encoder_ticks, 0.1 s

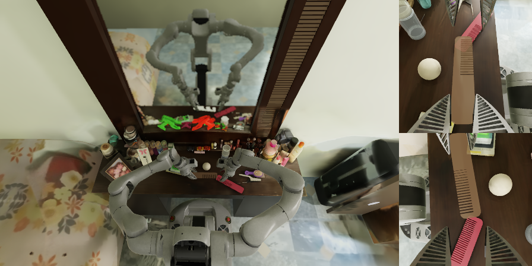R joints 25 -58 -115 -110 43 -41 43, 470 -162 97, 1 29 -96, 99 -11 -2, 65. L joints 12 46 70 -109 -18 55 -58, 475 25 97, 1 -41 -91, -100 -4 1, 41. Camera -91 -46 1468, 56 3 -83, 2 -100 -2
2335,1382,743,802,2532,1576,2539,65,2186,2572,2843,806,1844,2679,1391,41

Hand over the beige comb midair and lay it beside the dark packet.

2301,1320,764,737,2665,1423,2365,66,2193,2661,2844,838,1844,2558,1338,26
